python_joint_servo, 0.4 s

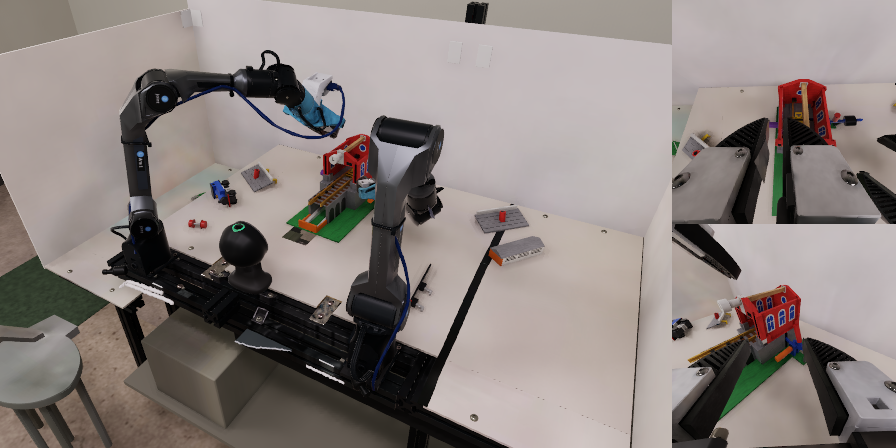R joints 2 97 -35 -53 -53 26, 394 -106 269, 68 69 -26, 71 -70 0, 71. L joints -40 101 -86 35 48 -52, 437 69 340, 71 -2 -70, -3 -100 0, 17. Camera -543 -509 840, 71 40 -57, 49 -87 0
right.servo_j([0.042, 1.701, -0.610, -0.931, -0.922, 0.460])
right.gripper.move(0.071)
left.servo_j([-0.700, 1.756, -1.508, 0.616, 0.833, -0.916])
left.gripper.move(0.017)

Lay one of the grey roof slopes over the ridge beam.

right.gripper.move(0.070)
left.servo_j([-0.620, 1.639, -1.311, 0.638, 0.730, -0.899])
left.gripper.move(0.019)
